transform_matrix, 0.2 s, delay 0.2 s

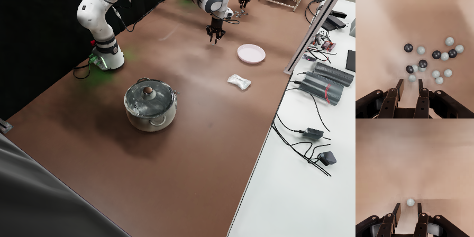R 463 -3 34, 0 -1 -100, 100 -4 0, 34. L 471 544 33, 0 0 -100, -56 -83 0, 31. Camera 857 -1143 855, -28 47 -84, 85 52 0
right matrix: 0.036 0.999 -0.001 0.463 0.999 -0.036 -0.010 -0.003 -0.010 0.000 -1.000 0.034; gripper: 0.034
left matrix: 0.829 -0.559 0.000 0.471 -0.559 -0.829 0.000 0.544 0.000 0.000 -1.000 0.033; gripper: 0.031

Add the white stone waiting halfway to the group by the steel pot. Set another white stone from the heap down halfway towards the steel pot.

right matrix: 0.037 0.999 0.000 0.463 0.999 -0.037 -0.007 -0.001 -0.007 0.000 -1.000 0.017
left matrix: 0.830 -0.557 0.000 0.471 -0.557 -0.830 0.001 0.542 0.000 -0.001 -1.000 0.018
